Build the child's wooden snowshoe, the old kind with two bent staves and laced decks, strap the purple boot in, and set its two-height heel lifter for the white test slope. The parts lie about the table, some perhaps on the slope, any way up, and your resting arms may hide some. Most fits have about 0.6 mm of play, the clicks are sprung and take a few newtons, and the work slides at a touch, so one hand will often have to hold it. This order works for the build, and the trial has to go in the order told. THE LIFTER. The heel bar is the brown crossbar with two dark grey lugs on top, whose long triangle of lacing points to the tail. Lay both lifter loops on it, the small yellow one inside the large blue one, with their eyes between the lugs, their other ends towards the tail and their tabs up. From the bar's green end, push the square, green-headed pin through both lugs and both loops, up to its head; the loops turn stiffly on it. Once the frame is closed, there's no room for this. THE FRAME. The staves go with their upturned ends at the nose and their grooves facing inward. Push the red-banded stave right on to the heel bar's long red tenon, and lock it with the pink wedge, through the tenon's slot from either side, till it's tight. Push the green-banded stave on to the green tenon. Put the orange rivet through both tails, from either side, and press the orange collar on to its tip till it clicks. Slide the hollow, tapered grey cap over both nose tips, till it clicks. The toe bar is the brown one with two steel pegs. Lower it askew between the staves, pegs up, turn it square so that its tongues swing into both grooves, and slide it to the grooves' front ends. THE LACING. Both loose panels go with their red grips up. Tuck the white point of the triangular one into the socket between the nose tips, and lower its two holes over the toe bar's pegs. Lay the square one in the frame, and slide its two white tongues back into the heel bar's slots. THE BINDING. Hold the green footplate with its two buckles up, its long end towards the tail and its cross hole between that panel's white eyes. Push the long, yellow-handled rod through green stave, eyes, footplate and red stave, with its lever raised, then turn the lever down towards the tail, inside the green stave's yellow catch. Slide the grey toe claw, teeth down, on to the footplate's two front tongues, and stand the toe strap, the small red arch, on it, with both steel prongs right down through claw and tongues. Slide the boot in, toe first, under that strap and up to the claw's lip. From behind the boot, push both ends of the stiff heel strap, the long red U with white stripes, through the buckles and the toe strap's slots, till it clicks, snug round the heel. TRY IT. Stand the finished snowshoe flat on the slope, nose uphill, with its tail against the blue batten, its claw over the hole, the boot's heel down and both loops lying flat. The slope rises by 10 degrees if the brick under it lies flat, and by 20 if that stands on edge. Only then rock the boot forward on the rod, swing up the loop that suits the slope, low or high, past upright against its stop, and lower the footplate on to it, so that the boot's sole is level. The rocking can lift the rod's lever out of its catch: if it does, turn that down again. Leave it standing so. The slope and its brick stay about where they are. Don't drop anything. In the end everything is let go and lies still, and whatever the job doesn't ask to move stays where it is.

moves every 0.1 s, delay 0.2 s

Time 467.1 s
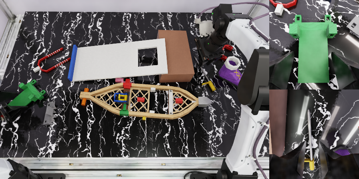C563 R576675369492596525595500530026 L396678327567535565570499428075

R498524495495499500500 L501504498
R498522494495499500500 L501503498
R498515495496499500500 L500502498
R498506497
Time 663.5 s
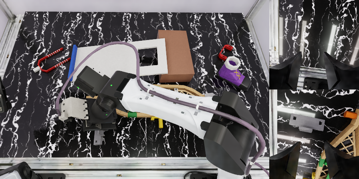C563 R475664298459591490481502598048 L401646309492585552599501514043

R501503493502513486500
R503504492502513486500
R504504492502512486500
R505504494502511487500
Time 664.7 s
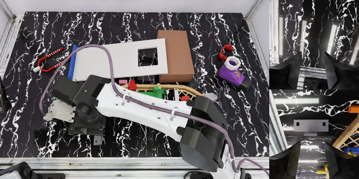C563 R473664296476597498500502600048 L401646309492585552599501514043

R503501499
hold
hold
hold
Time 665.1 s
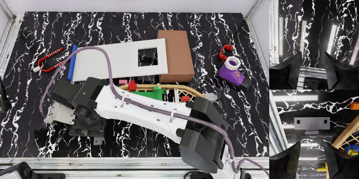C563 R474664295478598499500501600048 L401646309492585552599501514043

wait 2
R497508499
R495514498
R494518498
R494520498
R496519498
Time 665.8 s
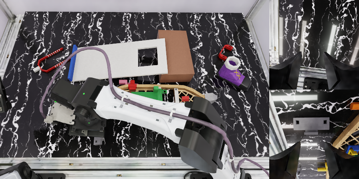C563 R473666295478598499500501600048 L401646309492585552599501514043

R498519498
R499519498
R500517498
R500517498
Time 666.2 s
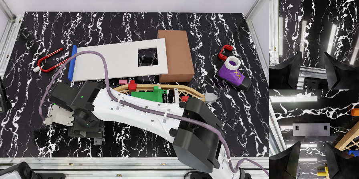C563 R471669295477597500500500600048 L401646309492585552599501514043

R500517498
R500516498
R502514498
R502512498
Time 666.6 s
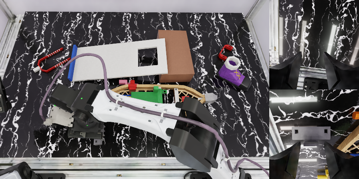C563 R471671295477597500500500600048 L401646309492585552599501514043

R503510498
R503509497
R503509497
R503508498
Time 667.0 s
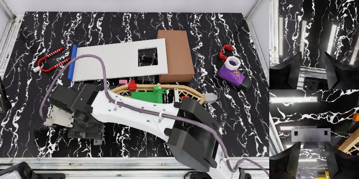C563 R470672295477597500500500600048 L401646309492585552599501514043

R501504499
hold
hold
hold
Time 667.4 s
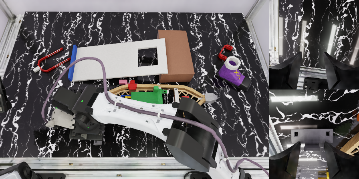C563 R471674295478598499500501600048 L401646309492585552599501514043

hold
hold
R501500499500500500470
R501500499500500501470
R500500500500500501479
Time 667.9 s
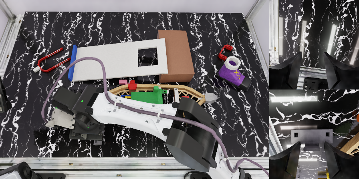C563 R471674295478598499500501600040 L401646309492585552599501514043

R500500500500500501488
R500500500500500501488
R500500500500500501488
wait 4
R501489500 L516504503502508499531
R502478500 L531508506503516498531
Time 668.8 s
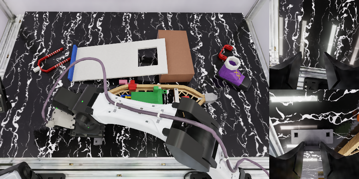C563 R471674295478598499500501600031 L401646309492585552599501514043

R513462505500500503490 L552513510506526496522
R524447510500500506490 L565513515508533495500
R537433517500500510490 L571513518510536494500
R545424523501500514490 L572512519511537494500
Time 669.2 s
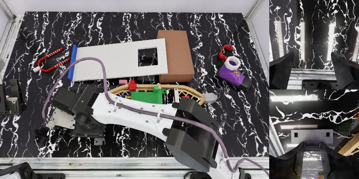C563 R473673294480598498500502600031 L413650309505584554600497496074

R555434528501499516490 L572512521512537493500
R560451528501498516490 L573511521513537493500
R564472526500496516490 L574511522513537492500
R561483527501495518490 L575510522513538491500
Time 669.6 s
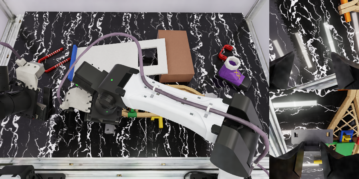C563 R489654302468595501505501600031 L435656313530579553591493459074

R557486530502493520490 L576509522514538490500
R554485531504492522490 L577508522515538489500
R551486531505492523490 L578507521515539488500
R551489529506491523490 L579506520515539488500
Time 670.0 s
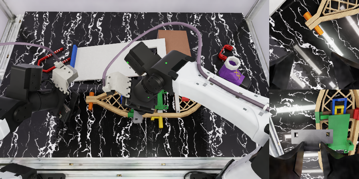C563 R513654311457590499508505600031 L456663317553573543570490430074

R547502526506491522490 L580504520516540486500
R544513524506490521490 L582499522517540485500
R535524519506490519490 L581492524518539483500
R528531517506490518490 L578491522517538482500
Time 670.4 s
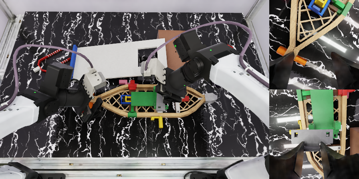C563 R532657320444583501509505599031 L477672319571567523541489409074

R518529515506491515490 L566490516515532484500
R513523513506492513490 L554491510512528486500
R503507511507494511490 L536489504509519489500
R498498509506495509490 L524488502507513492500
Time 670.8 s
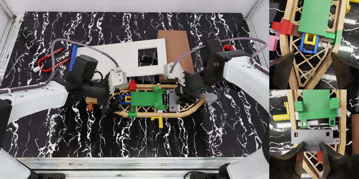C563 R543669324436577498505506600031 L495674325582556507512495401074

R498498505504496506490 L515489500505509494500
R498498502502497505490 L512490500504507495500
R499496502502499505490 L511491500503506496500
R499494501502499505490 L511491501503505496500
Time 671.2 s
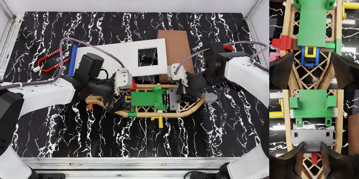C563 R542670326433574499501503600031 L498673325585553503505498400074

R498494501501500504490 L509493500502504497500
R498495500501499503490 L506496500501503498500
R498496499 L502500499
R498497499
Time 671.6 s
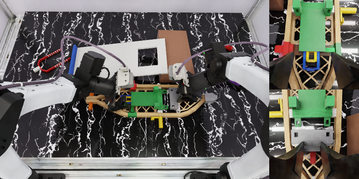C563 R543670326431572499500501600031 L501671326587550501500501400074

R499497499
R500498500
hold
hold
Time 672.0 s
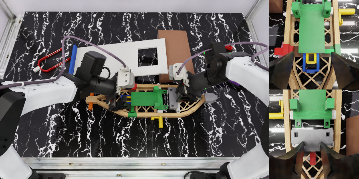C563 R542669326430571499500500600031 L502671325587549500499501400074

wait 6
L506504500
L512507501
L515508502
L517507504
L515503506
L513502507
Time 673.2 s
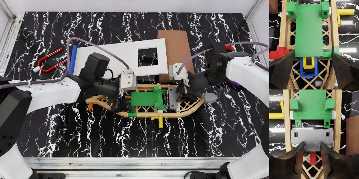C563 R542669326430571499500500600031 L505674324587550497497499400074

L511502507502498501500
L509503507501498501500
L509502507501497501500
L508503506501497501500
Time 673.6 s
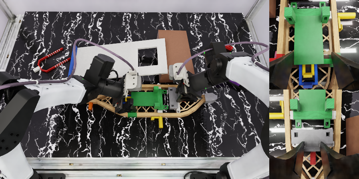C563 R542669326430571499500500600031 L508674324587550497497499400074

L508503505501497501500
L506502506502497500500
L504500506502497500500
L503499506502497500500
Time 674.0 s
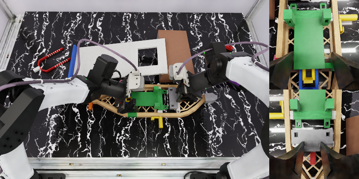C563 R542669326430571499500500600031 L510676324586550496497498400074

L502499506502497500500
L502500505
L501500504
L501500503
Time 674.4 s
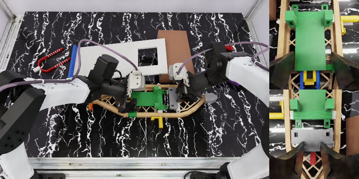C563 R542669326430571499500500600031 L510675325587550498498500400074

hold
hold
hold
L500501499
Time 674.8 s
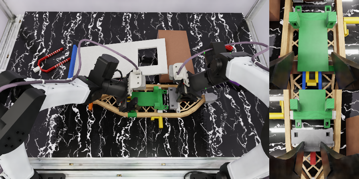C563 R542669326430571499500500600031 L510675326587550500500501400074

L500501498
hold
L500501499499501500470
L499501499499501500470
L499501499499501500479
L499500499500500500487
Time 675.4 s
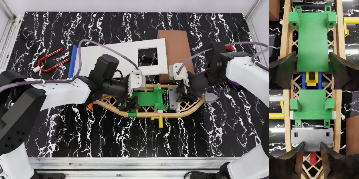C563 R542669326430571499500500600031 L510675326587550500500501400058

L499500500500500500487
L499500499499500500487
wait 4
R500503500
R500506501500501500490
R500507500
R500510500
R500513499499500501490
R501514497
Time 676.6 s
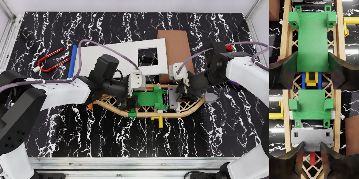C563 R542669327430571500500500600031 L510675326587550500500501400058

R501514496
R501514494496500500490
R501514493496500500490
R501514493496500500490
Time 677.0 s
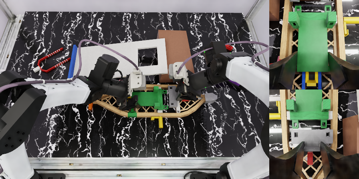C563 R542669328430571501500498600031 L510675326587550500500501400058

R501514493496500500490
R501513493496500500490
R501510494497500500490
R500505498
R500500500
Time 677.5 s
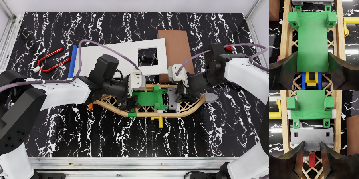C563 R542672326430571499500502600031 L510675326587550500500500400058

hold
hold
hold
R498499500
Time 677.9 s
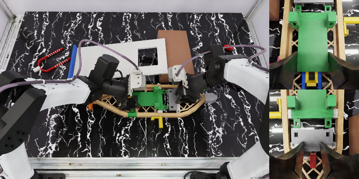C563 R542672326430571499500502600031 L510675326587550500500500400058

R496499501501500500490
R494499501
R492499501
R493499500
R494499500
R494499498
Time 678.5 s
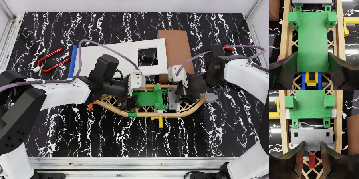C563 R542672327430571501501501600031 L510675326587550500500500400058

R495499498
R495499498
R495498498
R496498498
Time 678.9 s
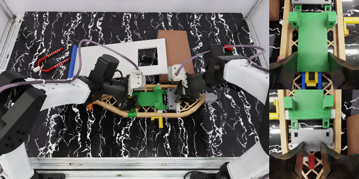C563 R542673327430571501502501600031 L510675326587550500500500400058

R496498499
R497498499
R498497500
R498498500
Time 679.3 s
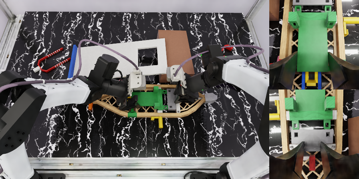C563 R541673327430572500501501600031 L510675326587550500500500400058

R498498500
R498498500
R498498500
R499498500
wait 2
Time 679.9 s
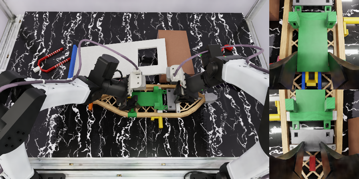C563 R540673326430572500500501600031 L510675326587550500500500400058

R502499501
R502499501
hold
R495497500501499502490 L503499500501501500490
R488496499501498504490 L505497499501502499490
R489496499501498504490 L505497499
R487496500501499504490 L505497499
R486496500500499504490 L505497499
R485496500500499503490 L505497500
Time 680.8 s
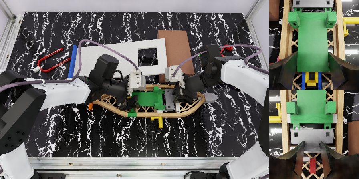C563 R539672326430571499499500600031 L510675326587550500499500400058

R484496501500500503490 L505497500
R487496501 L505497500
R490496501 L504497500
R492496502 L504497500502501499490
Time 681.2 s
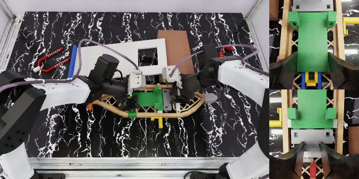C563 R536672326429571499499501600031 L510675326587550499499499400058

R495497502501500501490 L503499501
R498498502501500500490 L501500501502500500490
R501499503501501499490 L499501502
R501500503 L499501502
R501500502 L499501502
R501500502
R501500502 L499501502
R501500502
R501500502
R501500502
R501500502
R501499502
R501499502
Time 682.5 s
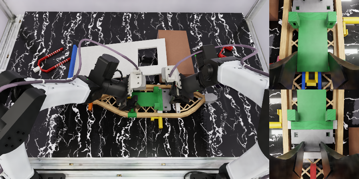C563 R536672326429571500500501600031 L510675326587550499499500400058

R501499502
R501500502
R501500502
R500500502
R500500502
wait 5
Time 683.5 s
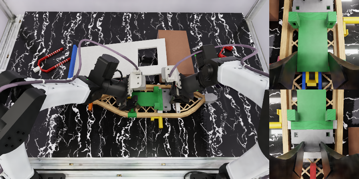C563 R536672326429571500500501600031 L510675326587550499499500400058

R501500501500501499514
R501500501500501499514
R500500501500500500512
hold
R500500498
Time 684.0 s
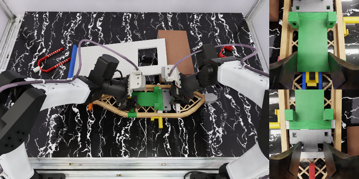C563 R536672327430571501502500600043 L510675326587550499498501400058

R500500498
R500500498
R500500498
hold
R507493499
R513485500
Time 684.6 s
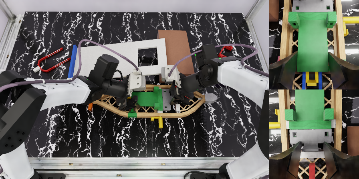C563 R536672327430571501501500600043 L510675326587550499498501400058

R523475502499501499500
R532467504499504499500
R537464515494514494500
R540465524489524488500
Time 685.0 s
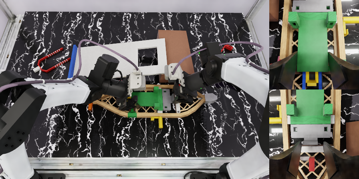C563 R542668328431572501502501600043 L510675326587550499498501400058

R542470532485533485500
R544479534481541483500
R548492532478546484500
R549499531477549485500
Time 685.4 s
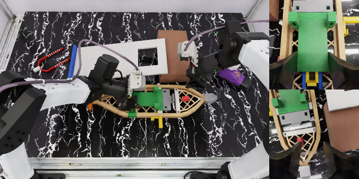C563 R551655338438577512521501598043 L510675326587550499498501400058

R549503533480551486500
R549504535484553487500
R549506536487554488500
R548507537490555489500
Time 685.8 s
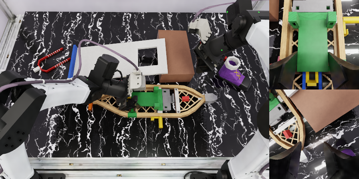C563 R564651352458588523564511576043 L510675326587550499498501400058

R549507539494555491500
R548507539497555491500
R549506540500556492500
R549505544503556493500
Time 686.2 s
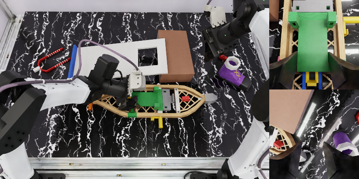C563 R576652362479593531592508537043 L510675326587550499498501400058

R549504545506556494500
R549504545509556494500
R548511543511554495500
R546517542512551495500
